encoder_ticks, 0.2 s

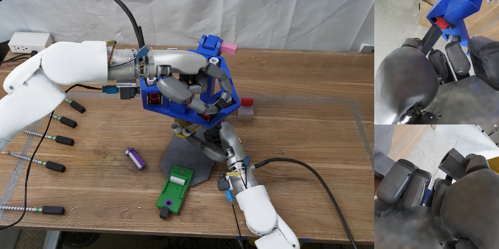R joints -60 -15 -24 -84 -5 29 -9, 531 28 160, 27 96 1, -96 27 0, 32, tips -31 -146 235, -28 -188 237, -7 -141 131, 15 -145 126, 32 -144 124. L joints 18 51 34 -116 -17 -3 -42, 432 -33 362, -35 -61 -71, 83 -56 7, 15, tips -46 149 235, -45 171 235, -18 134 146, 1 139 144, 16 150 121. Camera 2 10 853, 61 3 -79, 5 -100 1
1363,1879,1776,1095,1993,2380,1943,32,-31,-146,235,-28,-188,237,-7,-141,131,15,-145,126,32,-144,124,2257,2631,2439,728,1860,2011,1573,15,-46,149,235,-45,171,235,-18,134,146,1,139,144,16,150,121

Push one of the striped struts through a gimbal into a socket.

1364,1879,1777,1093,1993,2382,1944,0,-31,-145,235,-28,-188,237,-7,-141,131,15,-145,126,32,-144,124,2261,2635,2442,736,1865,2005,1573,0,-46,149,235,-45,171,235,-18,134,146,1,139,144,16,150,121
